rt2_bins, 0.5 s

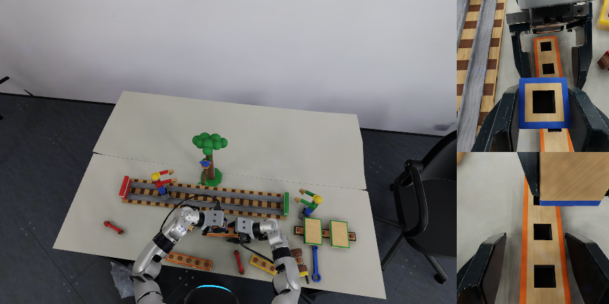R 304 -20 15, -5 85 -52, 100 6 0, 48. L 318 2 64, 6 -76 -64, -100 -1 -9, 31. Camera 49 -21 1073, 49 3 -87, 9 -100 1

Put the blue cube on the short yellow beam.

0 128 122 132 128 128 128 104 128 128 128 128 128 128 255
